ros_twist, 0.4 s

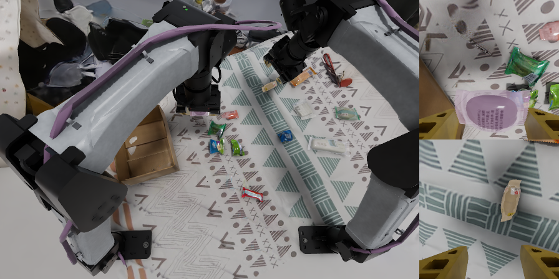R 490 -164 109, 30 1 -95, -77 -59 -25, 42. L 348 69 125, -1 2 -100, -5 -100 -2, 52. Camera 138 48 551, 29 -1 -96, -2 -100 1

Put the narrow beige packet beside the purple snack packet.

right_twist: {linear: {x: 0.033, y: -0.026, z: -0.014}, angular: {x: 0.03, y: 0.02, z: -0.07}}
right_gripper: {position: 0.042}
left_twist: {linear: {x: -0.123, y: -0.158, z: -0.117}, angular: {x: 0.08, y: 0.14, z: 0.00}}
left_gripper: {position: 0.050}
